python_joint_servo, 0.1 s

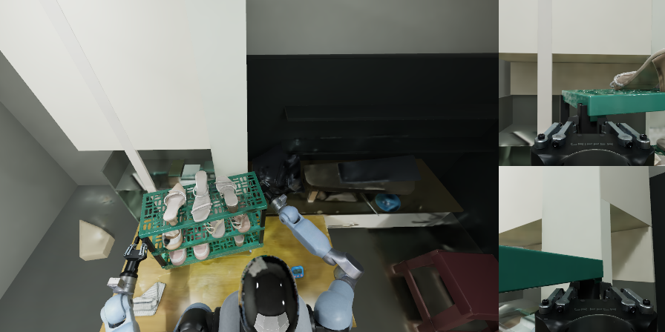R joints -14 58 -21 87 54 5 -1, 705 13 460, 75 64 18, 65 -76 -1, 28. L joints 106 -62 -90 -118 -57 8 29, 376 529 458, 100 -4 6, -4 -100 0, 25. Camera -99 44 1394, 69 -2 -72, -2 -100 0
right.servo_j([-0.240, 1.006, -0.375, 1.511, 0.936, 0.083, -0.012])
right.gripper.move(0.028)
left.servo_j([1.846, -1.084, -1.565, -2.052, -0.988, 0.139, 0.512])
left.gripper.move(0.025)

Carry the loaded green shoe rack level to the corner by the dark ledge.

right.servo_j([-0.262, 0.956, -0.350, 1.520, 0.954, 0.102, -0.036])
right.gripper.move(0.000)
left.servo_j([1.843, -1.106, -1.522, -2.109, -0.967, 0.132, 0.479])
left.gripper.move(0.000)
